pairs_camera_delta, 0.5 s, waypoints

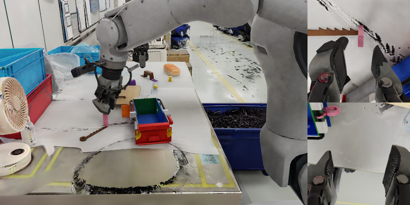R -45 -141 963, 1 93 37, -16 -37 92, 63. L -147 17 840, -21 84 49, 54 -32 78, 26. Camera 400, 0 -93 -38

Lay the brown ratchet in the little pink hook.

R: grip=-1 | L: position x=-6 y=+28 z=+16 rotation rx=-0.3 ry=+0.1 rz=+0.2 grip=+1
